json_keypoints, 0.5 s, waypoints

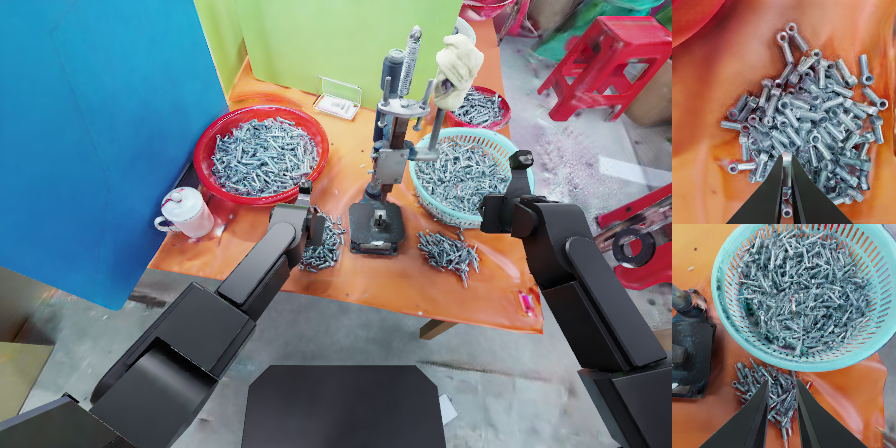R 540 -277 175, 64 2 -77, 1 -100 -2, 20. L 546 98 47, 32 -3 -95, -14 -99 -1, 6. Base. Camera 217 24 674, 50 0 -87, 0 -100 0
{"right": {"points": [462.6, -279.9, 266.7, 539.6, -257.4, 175.3, 540.0, -297.2, 174.5]}, "left": {"points": [507.3, 101.7, 160.6, 544.1, 84.9, 46.9, 547.5, 110.3, 47.2]}, "base": [0.0, 0.0, 0.000]}

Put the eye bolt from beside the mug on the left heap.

{"right": {"points": [459.7, -287.9, 270.0, 537.4, -267.3, 178.7, 537.4, -307.6, 178.5]}, "left": {"points": [508.5, 102.2, 160.8, 545.9, 88.2, 47.2, 548.6, 108.0, 47.4]}, "base": [0.0, 0.0, 0.001]}
